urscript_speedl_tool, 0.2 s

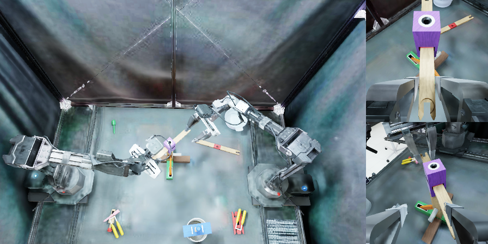R 63 975 408, -72 50 -48, -48 13 86, 47. L -77 1012 322, 46 76 46, 70 2 -72, 21. Camera 1228, 3 90 43, 100 -3 0

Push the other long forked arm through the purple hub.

speedl(in_tool([-0.096, -0.029, -0.049, -0.27, -0.29, 0.23]), a=5) # right
rq_move(60) # right
speedl(in_tool([0.000, 0.000, 0.000, 0.00, 0.00, 0.00]), a=5) # left
rq_move(255) # left
